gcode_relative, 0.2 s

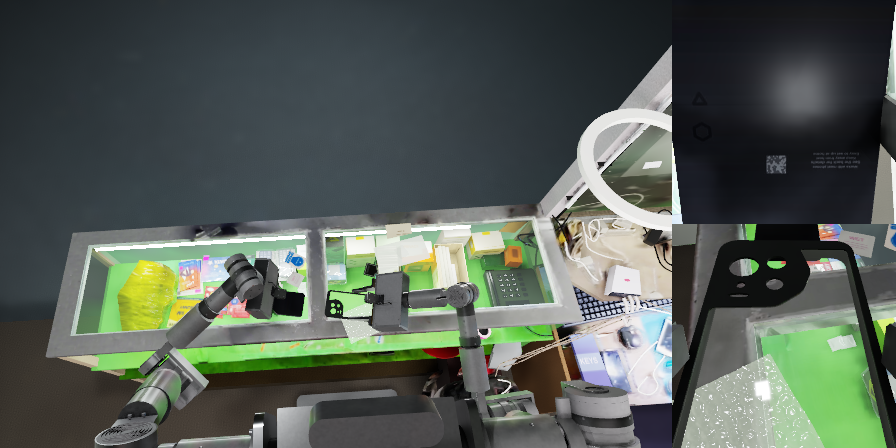R 376 -23 88, 14 81 -56, 98 -17 0, 74. L 422 210 20, -4 -20 -98, -99 17 0, 73. Camera 31 45 1314, 44 -2 -90, -6 -100 -1

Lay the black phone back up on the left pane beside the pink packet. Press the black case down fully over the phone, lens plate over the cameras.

T1 G91 G1 X1.5 Y-1.7 Z0.3 A0.0 B0.1 C0.3 S68.0
T2 G91 G1 X0.2 Y-0.3 Z-2.2 A0.0 B0.0 C0.0 S80.0
